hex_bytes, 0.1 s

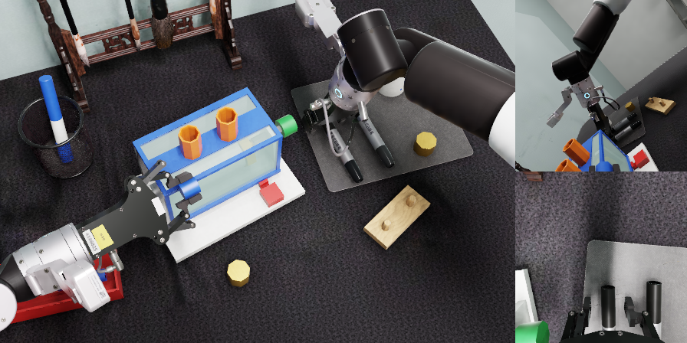R 105 821 535, -12 95 28, 93 1 38, 41. L -89 711 361, 84 5 54, 38 67 -64, 21. Camera 840, 0 88 48, 100 0 0

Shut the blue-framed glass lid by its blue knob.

800800800800800800FFF8137F37FD7F28007FD6A6
